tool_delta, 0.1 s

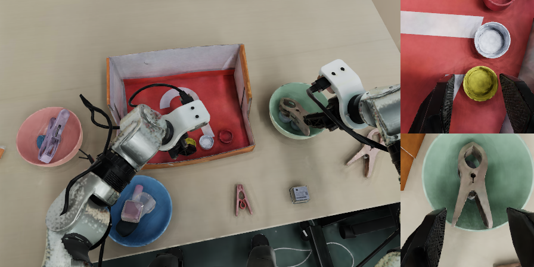R 234 565 292, -28 88 37, 86 5 51, 53. L -23 636 265, 44 88 20, 45 -2 -90, 40. Camera 665, 0 91 41, 100 0 0

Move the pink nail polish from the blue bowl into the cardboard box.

R500500500500500500501 L505498497501501501501
